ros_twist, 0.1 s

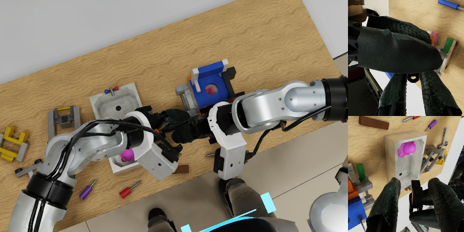R 232 -6 200, 20 60 -77, -1 79 62, 32. L 261 -5 211, 7 -80 -59, -3 59 -80, 12. Camera 85 78 951, 24 -10 -97, -38 -92 0

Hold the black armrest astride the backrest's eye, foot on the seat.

right_twist: {linear: {x: 0.000, y: 0.000, z: 0.000}, angular: {x: 0.02, y: 0.07, z: 0.00}}
right_gripper: {position: 0.032}
left_twist: {linear: {x: 0.007, y: 0.016, z: -0.039}, angular: {x: 0.10, y: 0.09, z: 0.01}}
left_gripper: {position: 0.000}
